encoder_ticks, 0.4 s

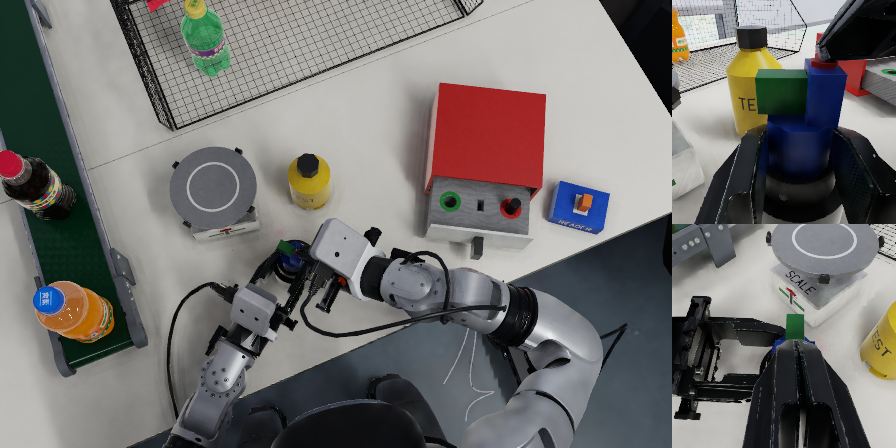R joints -40 -46 28 -34 69 51 -13, 288 -10 120, 56 67 -48, 76 -65 -1, 0. L joints -10 30 -32 -7 -23 -8 -6, 295 8 73, 73 -68 -2, -68 -73 -2, 32. Camera 78 4 941, 28 -7 -96, -25 -97 0
1596,1526,2372,1661,2837,2628,1900,0,1932,2394,1683,1974,1784,1955,1982,32

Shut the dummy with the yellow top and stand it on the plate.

1598,1517,2286,1664,2881,2631,1885,41,1930,2392,1683,1981,1784,1952,1977,56
